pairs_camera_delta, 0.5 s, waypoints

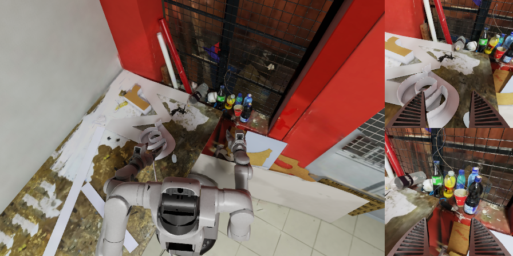R 261 23 1451, 5 -46 89, 100 1 -5, 78. L -221 107 1356, 27 -37 89, 96 18 -22, 82. Camera 1529, 1 -47 -88

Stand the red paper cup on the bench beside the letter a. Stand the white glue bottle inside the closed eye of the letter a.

R: position x=+15 y=-50 z=+58 rotation rx=-4.2 ry=+0.7 rz=-1.0 grip=-14 | L: position x=+24 y=+16 z=+17 rotation rx=-6.2 ry=-0.8 rz=+12.5 grip=-13
